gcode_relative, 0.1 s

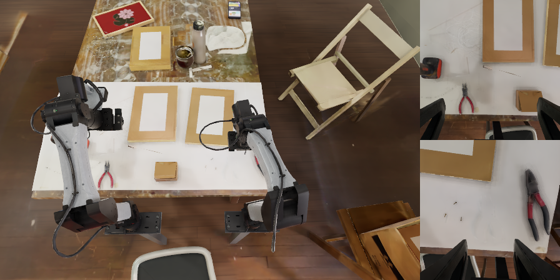R 254 -178 174, 23 3 -97, 5 -100 -2, 50. L 274 278 319, 47 0 -88, 3 -100 2, 98. Camera -160 -49 1002, 47 -2 -88, -2 -100 2

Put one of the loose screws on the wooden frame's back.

T1 G91 G1 X-3.5 Y15.0 Z-21.1 A0.0 B2.1 C0.1 S31.3
